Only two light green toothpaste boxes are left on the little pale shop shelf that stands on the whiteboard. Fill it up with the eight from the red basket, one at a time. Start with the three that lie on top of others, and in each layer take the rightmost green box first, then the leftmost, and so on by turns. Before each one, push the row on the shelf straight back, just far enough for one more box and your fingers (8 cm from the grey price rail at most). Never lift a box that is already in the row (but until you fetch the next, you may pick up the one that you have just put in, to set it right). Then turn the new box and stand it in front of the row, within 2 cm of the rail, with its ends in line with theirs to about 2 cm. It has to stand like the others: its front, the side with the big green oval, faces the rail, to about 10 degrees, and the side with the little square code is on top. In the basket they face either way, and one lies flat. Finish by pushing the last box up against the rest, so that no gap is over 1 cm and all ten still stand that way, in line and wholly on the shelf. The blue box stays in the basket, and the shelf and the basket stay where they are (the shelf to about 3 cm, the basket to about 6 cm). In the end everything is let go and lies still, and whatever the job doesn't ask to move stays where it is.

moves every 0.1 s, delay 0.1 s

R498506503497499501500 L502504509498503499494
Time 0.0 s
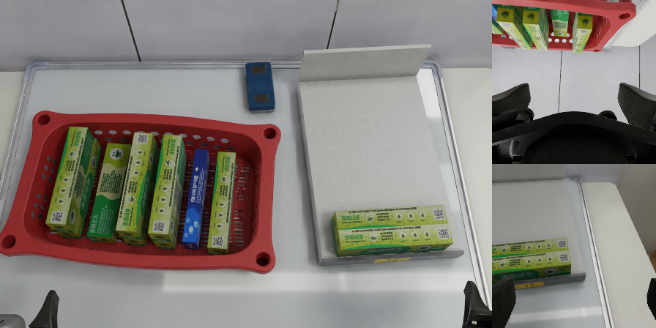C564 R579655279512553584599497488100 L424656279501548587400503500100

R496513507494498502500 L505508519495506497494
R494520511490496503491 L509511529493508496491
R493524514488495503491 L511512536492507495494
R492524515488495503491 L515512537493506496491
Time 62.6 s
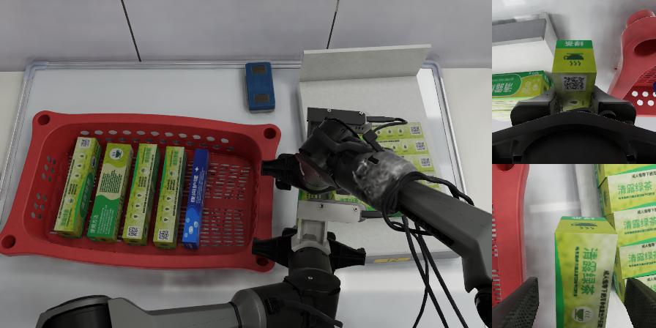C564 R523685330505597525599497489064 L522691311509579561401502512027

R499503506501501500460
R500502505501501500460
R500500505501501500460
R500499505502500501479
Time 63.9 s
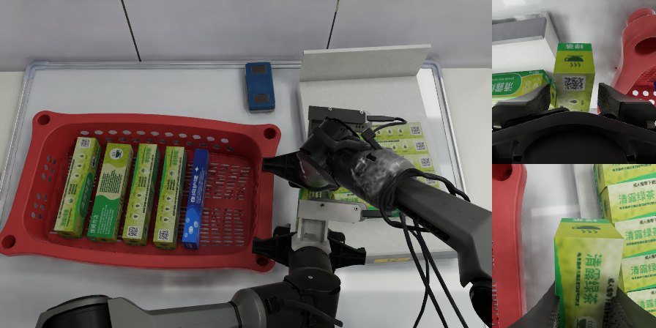C564 R523687332505596527599498488026 L522691311509578561401502513053

R499499498
R499499498 L498491491
R499499498 L496481483
R498495493497495500490 L488476479
R497491489495491500490 L480477478498500502500
R499487484493484500490 L467489485497500503500
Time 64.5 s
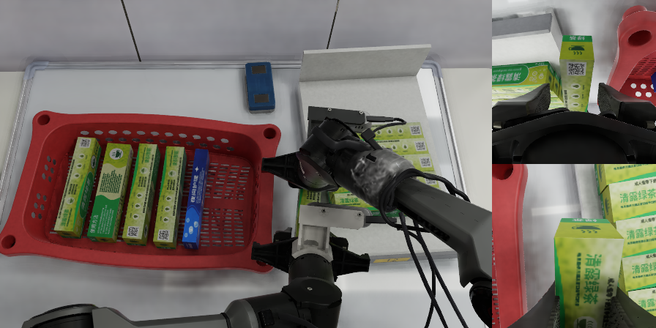C564 R523687331505596526599498489026 L521684307511577563401504513053

R500482482493480500490 L458500491496500504500
R504482483495476500490 L453508497495500505500
R508484484496475500490 L454510500494501504500
R511488485496475499490 L455511504494501503500
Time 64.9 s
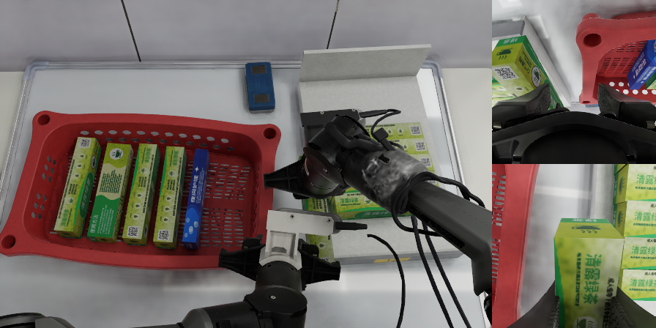C564 R523683325501598519599497511026 L508681304508579561401500513053

R513492484496475498490 L457511506494501502500
R513495484497474498490 L458511508493501502500
R512496483497474498490 L459512510493501501500
R511497483498474498490 L459511511493502501500
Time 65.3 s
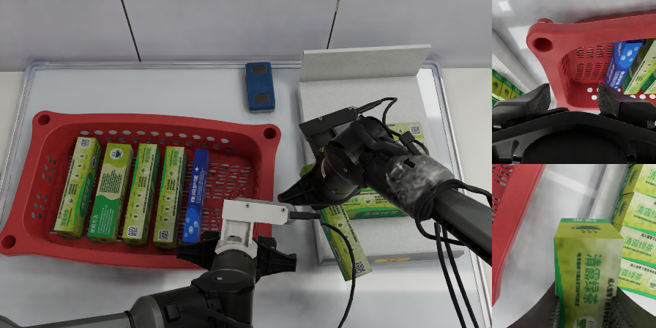C564 R527681321498599515592496539026 L494683306506582556401498513053

R510498483498475498490 L460511512493501500500
R511499482498475498490 L460511513494501500500
R511501481497474498490 L461510514494501500500
R510503480497474498490 L461510514495501499500
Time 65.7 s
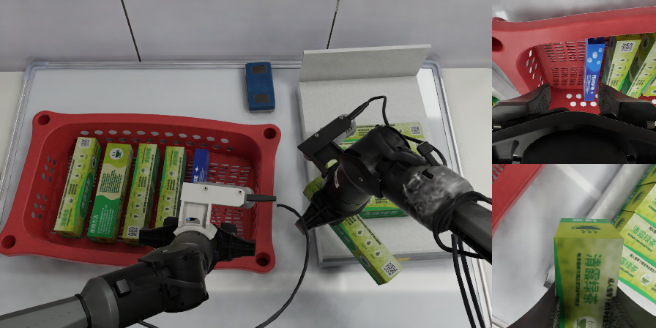C564 R531681315497599512578495563026 L480685311505586551401498512053

R510504478497474499490 L461509513495501499500
R511506478496475499490 L461510512496501499500
R511507479496475499490 L461510512496501499500
R511508484497475498490 L461510511496501499500
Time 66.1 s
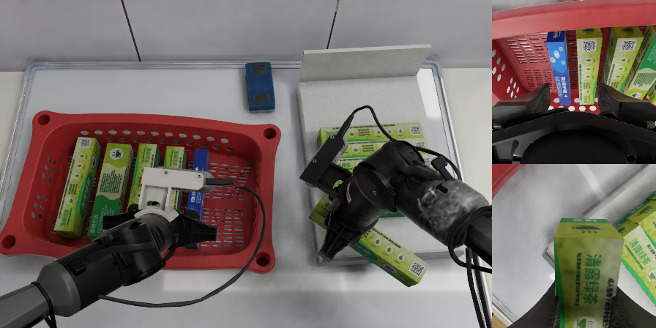C564 R535683309496600507556496582026 L466686316504588547401499512053

R512509487497474499490 L461510510496500500500
R513510493498474499490 L461510510497500500500
R512510498498475499490 L462510510
R507506502500483500490 L475508507498501499500
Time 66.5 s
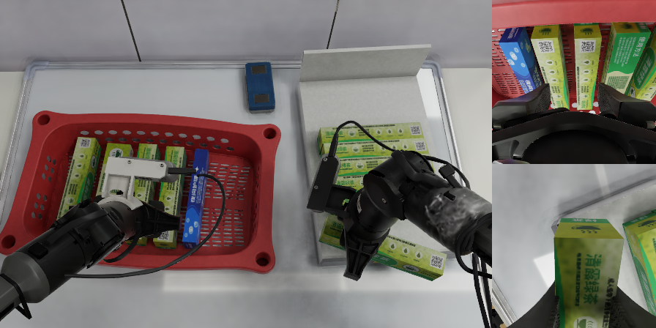C564 R540686305498600502531499595026 L452689319503590544401498511053

R506506505500485500490 L479507506
R506508506500486500490 L480506506499500498500
R507509506499486500490 L480506506
R506509505499488500490 L484506505499499499500
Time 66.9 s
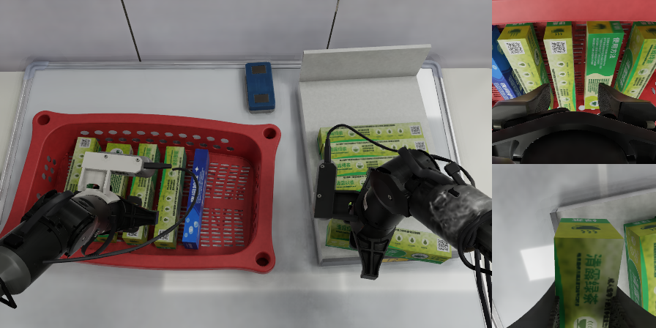C564 R542688306498600502514498599026 L443691321503591542401498512053

R505509505499490500490 L487505505
R504508504499492500490 L489505505
R503508504499493500490 L491505504
R503507503499494500490 L492505504
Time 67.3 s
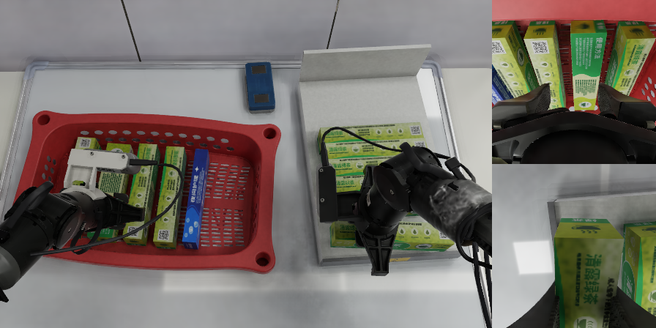C564 R544690307499600501503499600026 L439691323503591541401498511053

R503507503499495500490 L493506503
R503507503500495500490 L493506503
R504508503500495500490 L493507503
R503506502500496500490 L495507502
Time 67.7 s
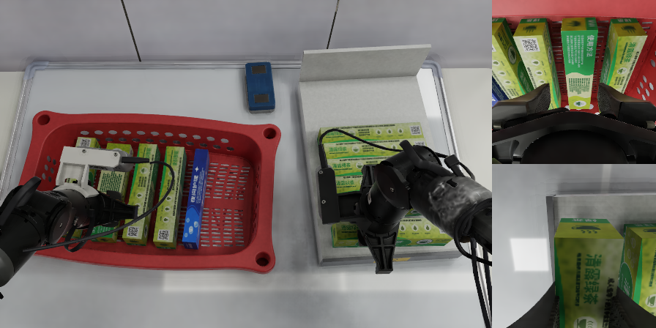C564 R545691308499600501498499600026 L436691324503591542401498511053

R501504502 L498506501
R500503501 L500507501
R500503501 L500507500
R500503501 L500507500
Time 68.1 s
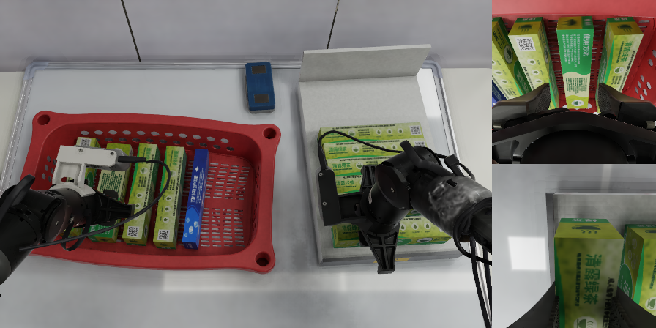C564 R545692309499600501496499600026 L435691324503591542401498512053

R500503501 L500507500
R501502501 L501505500
L500503500
hold
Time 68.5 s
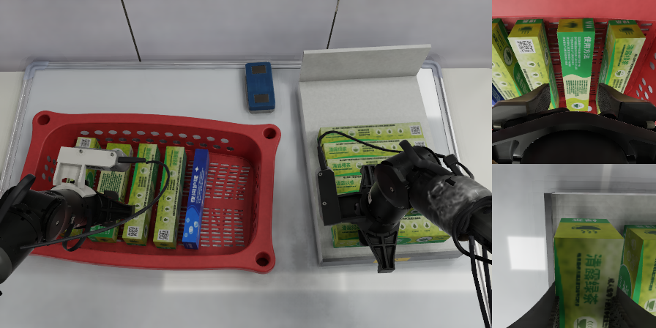C564 R545692309499600501495499600026 L435692324504591541401499511053

hold
hold
hold
R503509500 L500500500
R506518501499499499490 L501500500499500500500
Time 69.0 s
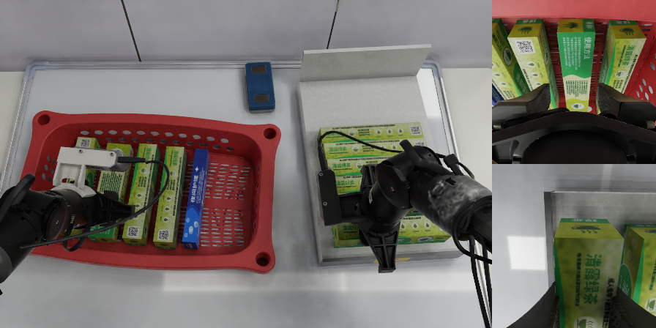C564 R546693309499600501495499600026 L435692324504591541401500511053

R506522501
R503521501
R500514501
R500508502
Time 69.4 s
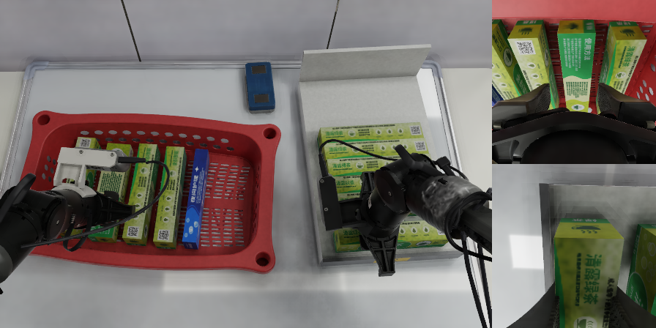C564 R547699309499600499494501600026 L435693324504591541401500511053

R500503501501500500525
R500503501501500500525
R500502501500500500518
hold
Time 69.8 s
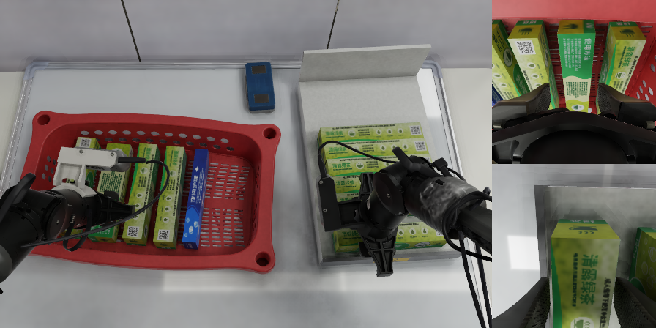C564 R547700309499600500494500600049 L435693324504591540401500511053

R501502499
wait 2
R501490499
R500479499
R500468499501502500500
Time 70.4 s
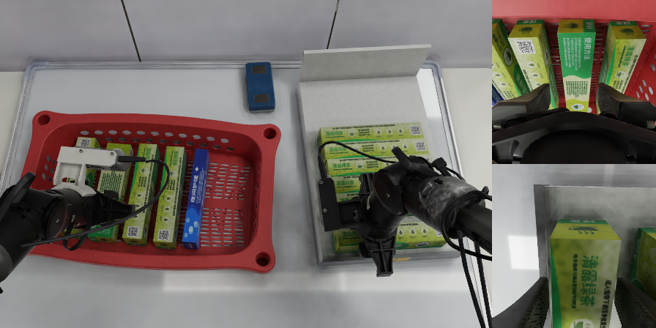C564 R547700309499600499494500600050 L435693324504591540401500511053

R500460498502503501500
R502468496504511502500
R503477493505517502500
R503486492505522503500
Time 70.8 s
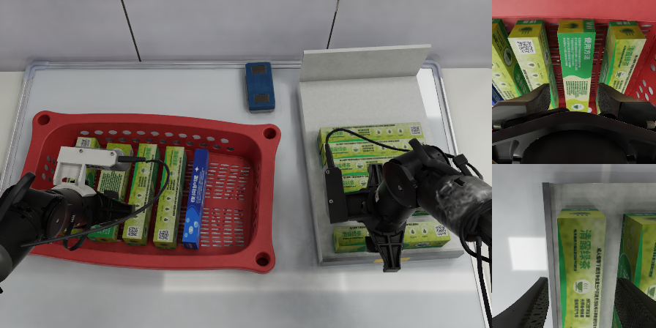C564 R548691309498600502500498600050 L435693324504591540401500511053

R504492490505523503500
R505494490505523503500
R504494492506524504500
R504495494507524504505
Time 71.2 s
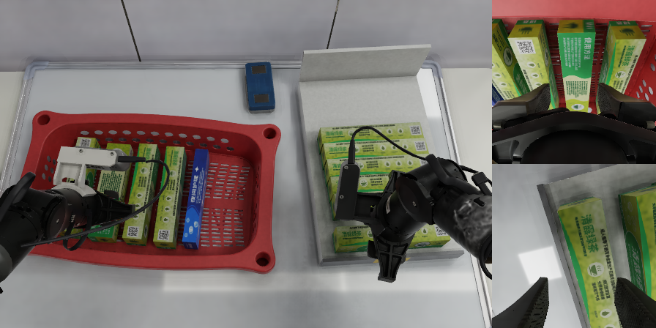C564 R549689305497600506525495597050 L435693324504591540401500511053

R504496494507524504505
R504497493507523504505
R504497493507523505500
R504497493506524505500 L496501502
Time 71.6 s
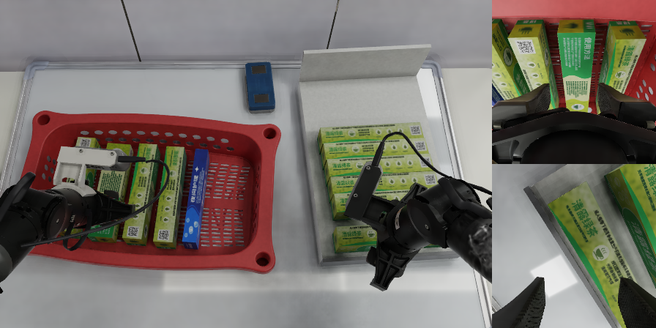C564 R551688302497599512549491587055 L435693324504591540401500511053

R505496493506524505500 L492501503
R505497492506524505505 L488502504
R505497492506523505505 L486502505
R505499493506523506505 L485502506
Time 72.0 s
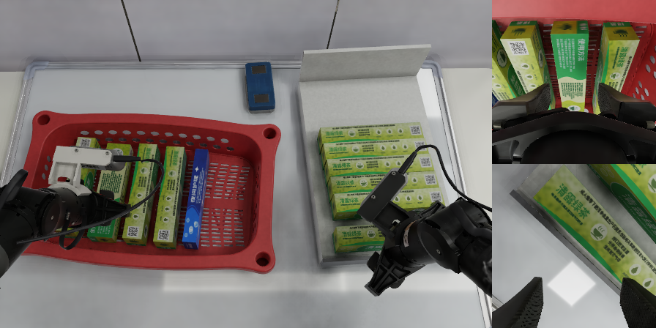C564 R553688299497598518570489570059 L433693324504592539401500511053

R505499495506524506500 L484502508501499500500
R505502496506524506500 L484502509
R505504498506524506500 L484502510
R505507500506523506500 L483502510503500499496
